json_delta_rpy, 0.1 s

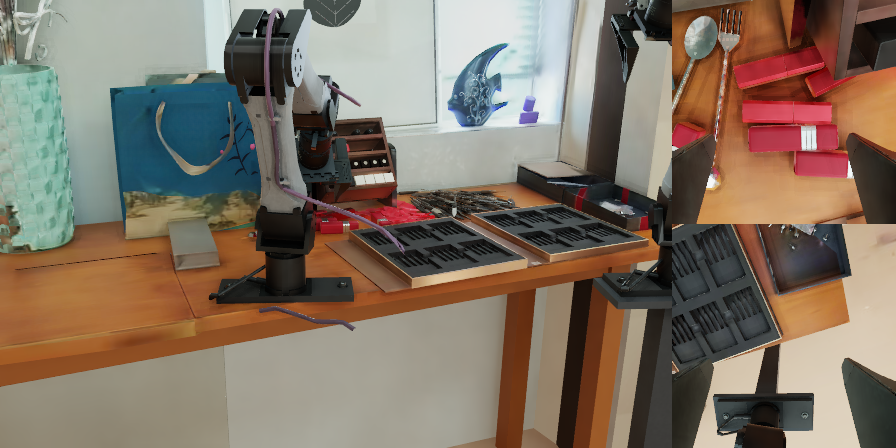R 273 -354 304, 48 0 -87, -2 -100 -1, 87. L 308 267 72, 74 7 -67, 11 -99 2, 86. Camera -1015 268 444, 95 -3 -31, -4 -100 0

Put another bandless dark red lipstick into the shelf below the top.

{"left": {"position": {"x": 2.8, "y": -0.5, "z": -0.7}, "grip": 1.00}}
